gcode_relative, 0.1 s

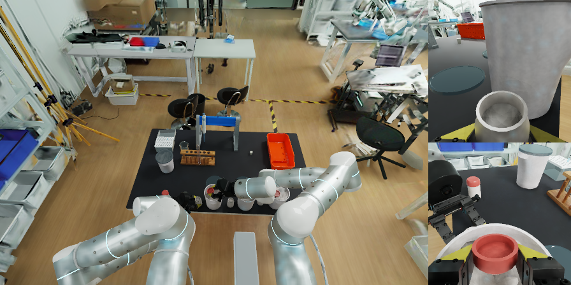R 534 87 134, 23 76 -61, 96 -29 0, 42. L 518 169 32, 36 -79 -49, -91 -41 -1, 41. Camera -98 51 1269, 67 2 -75, 4 -100 0

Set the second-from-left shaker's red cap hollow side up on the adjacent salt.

T1 G91 G1 X-0.3 Y0.1 Z-1.7 A0.0 B0.0 C0.0 S28.1
T2 G91 G1 X0.0 Y0.3 Z-0.5 A0.0 B0.0 C0.0 S29.0
